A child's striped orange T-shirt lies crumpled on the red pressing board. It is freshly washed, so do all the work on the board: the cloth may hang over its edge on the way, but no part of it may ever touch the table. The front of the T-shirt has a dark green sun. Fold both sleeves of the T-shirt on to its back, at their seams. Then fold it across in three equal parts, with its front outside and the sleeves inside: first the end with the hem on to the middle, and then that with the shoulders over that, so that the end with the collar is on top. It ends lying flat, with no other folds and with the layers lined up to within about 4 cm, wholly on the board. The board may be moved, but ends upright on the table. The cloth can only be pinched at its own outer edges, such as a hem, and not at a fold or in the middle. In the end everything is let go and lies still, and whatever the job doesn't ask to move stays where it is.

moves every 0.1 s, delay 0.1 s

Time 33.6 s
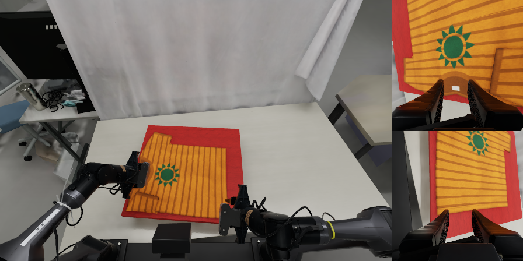C551 R519668303465580548510452587034 L444675337531587539482546413036

R476495519493501487500 L506499542499501501500
R473497525492500490500 L506500543
R472499531491500492500 L506501543499501501500
R473501536490500493500 L505502543498501501500
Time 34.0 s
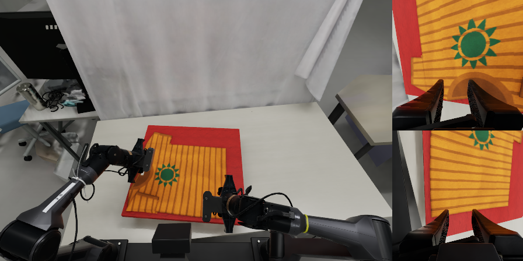C551 R513667310480588542506458591034 L445676352530588537480544412036

R475503539491499496500 L505502540
R479505541492499498500 L504503534498501502500
R481506542492499499500 L504504531497501502500
R485504531495499500500 L503503520497501501500
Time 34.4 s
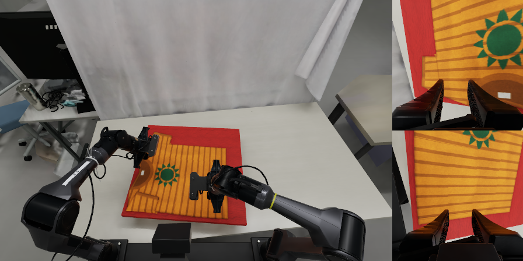C551 R507669322488594532504468595034 L447677366529589536480543412036

R488505532496499502505 L501503518
R491506537496500503505 L501503519498501502500
R491508544495500503500 L502504522498501502500
R492505533497500503500 L501502515
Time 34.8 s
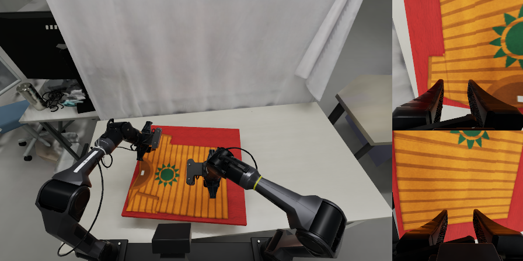C551 R505672333489596525503475597039 L448679375529589534479541411036

R495506533498500504500 L500503514498501502500
R498507538498500504500 L500503517498501502500
R499509545497500505500 L501504521498501502500
R498507535498500504500 L500502514498501502500
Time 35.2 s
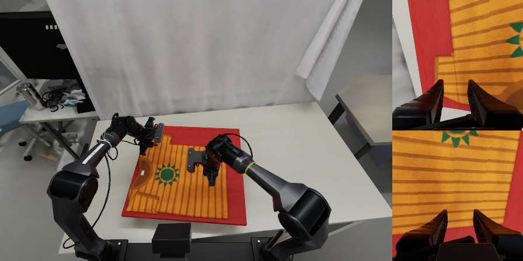C551 R505675343488597521504480598039 L449681381528590533479540411036

R501508534499500504500 L499502513498501502500
R504509537499500505500 L500503515498500502500
R507510544499500505500 L500504519498500502500
R504507534500500504500 L499503512498500502500
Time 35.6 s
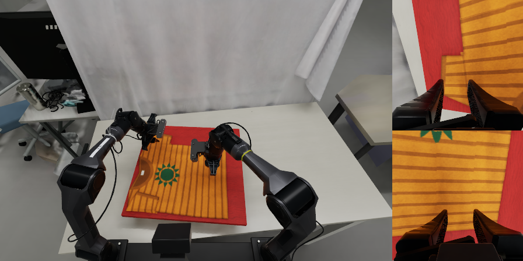C551 R508679355486598516505485599039 L450683389528591532478538410036

R506508533500501505500 L499502511498500502500
R510509536501501505500 L499502513498500502500
R513511540501501506500 L500502515
R510508533501501505500 L499501511
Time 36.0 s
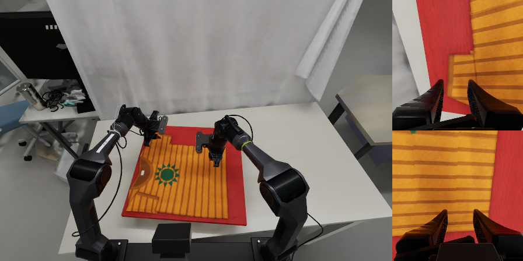C551 R512683365483597514507487599039 L451684395527591531477537410036

R508507528502501505500 L499501508498500502500
R506505525502501504500 L499500507
R506505525502501504500 L499500506
R506504523502501504500 L498500505
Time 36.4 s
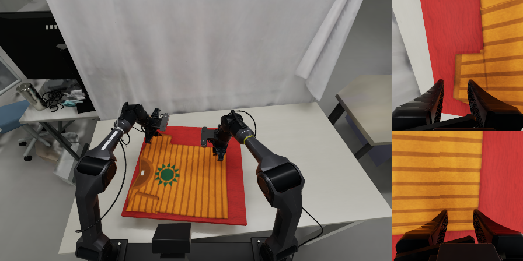C551 R515686371480597514508487599039 L451685398526592530477537410036

R505503520502501503500 L498499503
R504502517502501503500 L498498502
R503502516502501503500 L498498502
R503502515502501503500 L498498501498500502500
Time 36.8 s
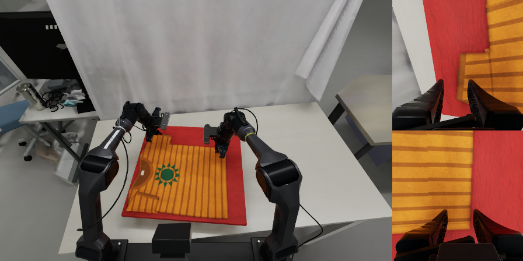C551 R517687375479597514508488599039 L452686400526592530476536410036

R503502515502501503500 L497499501
R503501515502501503500 L497499501
R501500513502500502500 L497498500
R500499510 L498497498
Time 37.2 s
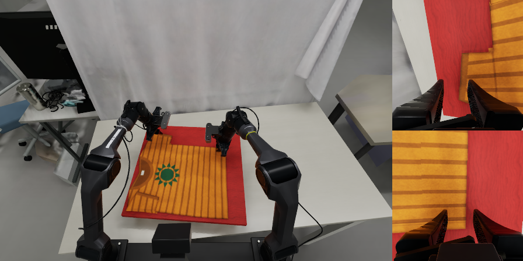C551 R518688377478597514509488599039 L452687402526592529476535410036

R499499508 L497497497
R499499506 L498497497
R500499506 L498497497
R500499506 L498497497
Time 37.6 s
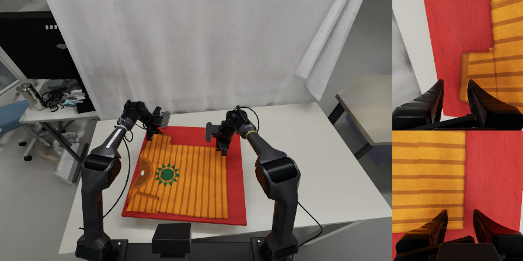C551 R518688378477596514508488599039 L452687402526592529476535410036

R500500505 L498497498
R499500504 L499496499
R499500503 L500496499
R499499502 L500497500
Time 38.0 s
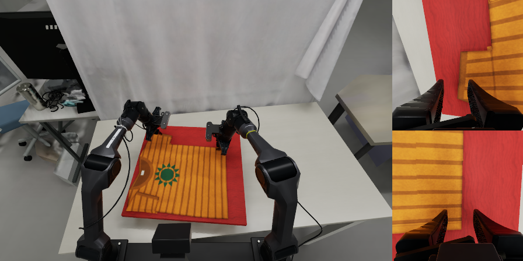C551 R518688379477596514509487599039 L451687401525593528476534409036

L500498500
L500498500
L500498500
hold
hold
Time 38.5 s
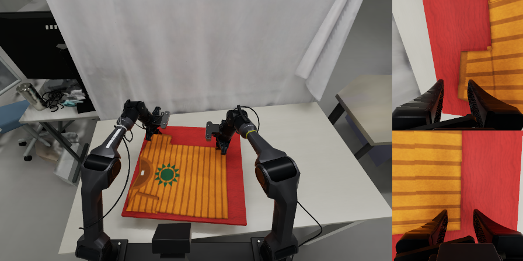C551 R518688380476596515509487599039 L451686401525593528476534409036

hold
hold
R499506501 L502507502
R498511503 L503513503
R497514503 L503516504
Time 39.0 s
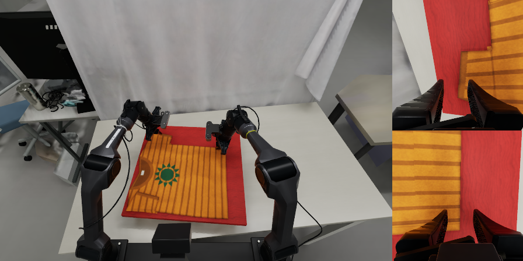C551 R518689380476596516509486599039 L451686401525593528476534409036

R498512500 L503515504
R499512497 L502517503
R499513496 L502517503
R499513496 L502517503
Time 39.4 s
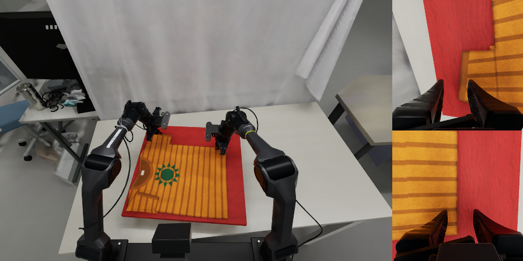C551 R517691382476596517510485598039 L451688402525592529476535409036

R499512496498500500488 L502516502499500500492
R499510495498500500488 L502515500499500500492
R499508495498499500484 L502513498500500500486
R499507494498499500489 L501513497500501500490
